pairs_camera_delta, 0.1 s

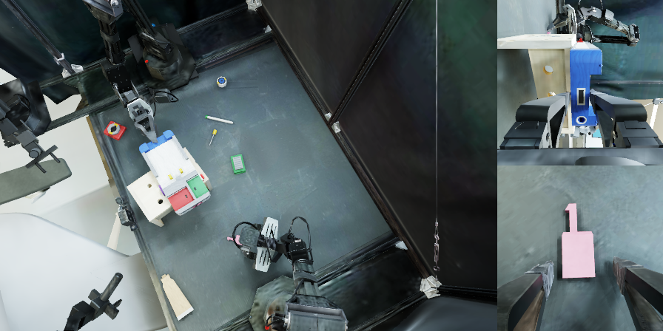R -8 234 999, -64 6 76, 26 -92 29, 47. L -279 -70 960, 56 79 -23, 2 -29 -96, 22. Camera 1037, 0 -30 -95

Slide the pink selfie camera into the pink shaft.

R: position x=-3 y=+12 z=+2 rotation rx=-2.5 ry=-1.1 rz=+0.9 grip=-44 | L: position x=+0 y=-1 z=+2 rotation rx=+0.4 ry=+0.7 rz=-0.1 grip=-22
